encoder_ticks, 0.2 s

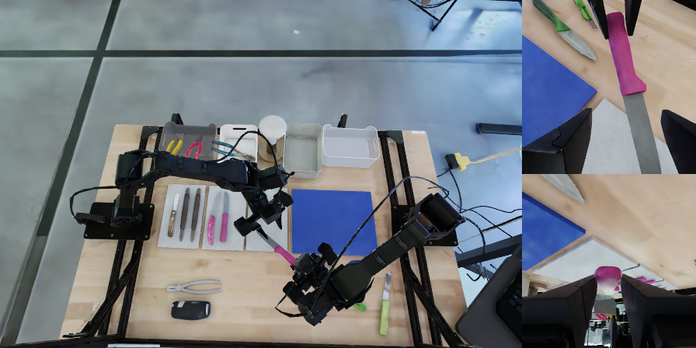R joints 38 113 78 -44 40 75, -142 -75 90, 44 49 -75, -74 67 0, 24. L joints 8 112 82 -33 37 51, -52 -5 123, -56 -42 -71, -59 81 0, 47. Camera -290 25 1024, 43 1 -90, 2 -100 0
2477,3335,2933,1543,2507,2897,24,2134,3327,2981,1678,2474,2633,47

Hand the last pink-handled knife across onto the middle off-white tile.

2465,3338,2944,1516,2509,2927,0,2120,3333,2987,1703,2458,2590,48
